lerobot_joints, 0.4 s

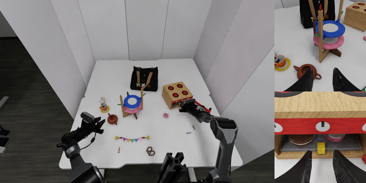R joints -7 124 -68 -39 -26 25, 548 -277 72, 83 25 -50, 28 -96 -1, 29. L joints 39 65 -38 -75 63 107, 303 305 255, 77 -46 -44, -51 -86 -1, 26. Camera -129 78 961, 68 1 -73, 0 -100 -2
{"right_j1.pos": -7.3, "right_j2.pos": 124.5, "right_j3.pos": -68.2, "right_j4.pos": -39.0, "right_j5.pos": -26.4, "right_j6.pos": 25.0, "right_grip.pos": 29, "left_j1.pos": 38.6, "left_j2.pos": 65.4, "left_j3.pos": -37.7, "left_j4.pos": -75.4, "left_j5.pos": 63.5, "left_j6.pos": 106.7, "left_grip.pos": 26}

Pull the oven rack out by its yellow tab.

{"right_j1.pos": -6.4, "right_j2.pos": 129.5, "right_j3.pos": -73.9, "right_j4.pos": -37.9, "right_j5.pos": -25.7, "right_j6.pos": 24.5, "right_grip.pos": 30, "left_j1.pos": 38.6, "left_j2.pos": 65.4, "left_j3.pos": -37.7, "left_j4.pos": -75.4, "left_j5.pos": 63.5, "left_j6.pos": 106.7, "left_grip.pos": 27}
